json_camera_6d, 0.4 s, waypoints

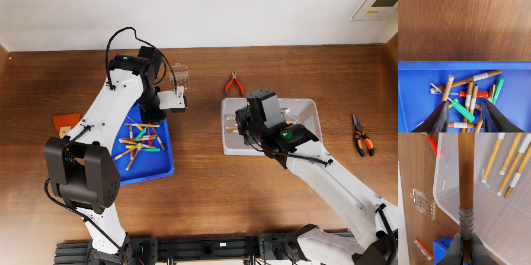R 126 -42 704, -21 -26 94, 24 92 31, 8. L -126 -47 735, 9 37 93, 21 90 -38, 29. Camera 794, 1 -37 -93
{"right": {"position": [0.126, -0.042, 0.704], "rotation": [0.948, -0.290, 0.131, 0.240, 0.921, 0.308], "gripper": 0.008}, "left": {"position": [-0.126, -0.047, 0.735], "rotation": [0.974, -0.226, -0.008, 0.206, 0.902, -0.379], "gripper": 0.029}}

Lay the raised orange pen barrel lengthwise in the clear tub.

{"right": {"position": [0.207, -0.072, 0.727], "rotation": [0.994, -0.076, 0.082, 0.071, 0.996, 0.060], "gripper": 0.000}, "left": {"position": [-0.178, -0.061, 0.753], "rotation": [0.997, 0.076, -0.001, -0.074, 0.971, -0.228], "gripper": 0.029}}
